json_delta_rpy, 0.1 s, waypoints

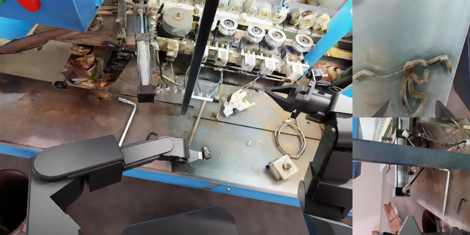R 474 -266 350, 65 70 -28, -4 -33 -94, 0. L 380 -36 34, -3 -21 -98, -99 14 0, 37. Camera 230 88 766, 42 -16 -89, -18 -98 9

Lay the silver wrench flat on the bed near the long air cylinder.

{"right": {"position": {"x": 0.6, "y": -0.2, "z": 0.1}, "rotation": {"roll": 0.0, "pitch": 0.1, "yaw": 0.0}}, "left": {"position": {"x": 0.3, "y": -0.2, "z": -4.3}, "rotation": {"roll": 0.0, "pitch": -0.1, "yaw": 0.2}, "grip": 0.38}}
